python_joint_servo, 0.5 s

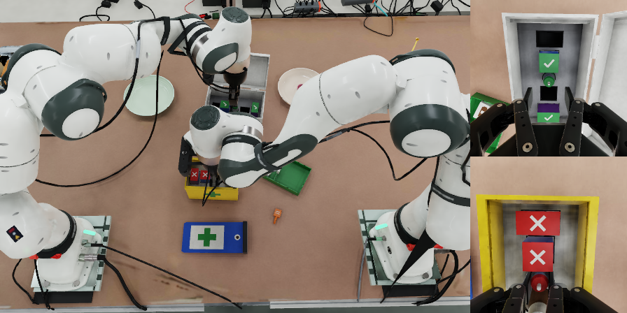R joints 56 27 18 -112 -13 136 -5, 178 59 87, -1 -2 -100, 100 -6 0, 23. L joints -46 34 -4 -90 3 123 -134, 448 -8 144, 0 0 -100, 99 -14 0, 50. Camera -231 7 1070, 44 -1 -90, -3 -100 0
right.servo_j([0.975, 0.476, 0.312, -1.951, -0.232, 2.370, -0.093])
right.gripper.move(0.023)
left.servo_j([-0.799, 0.596, -0.077, -1.562, 0.050, 2.149, -2.333])
left.gripper.move(0.050)

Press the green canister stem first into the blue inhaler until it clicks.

right.servo_j([0.977, 0.471, 0.311, -1.958, -0.240, 2.383, -0.086])
right.gripper.move(0.034)
left.servo_j([-0.801, 0.643, -0.075, -1.575, 0.053, 2.208, -2.335])
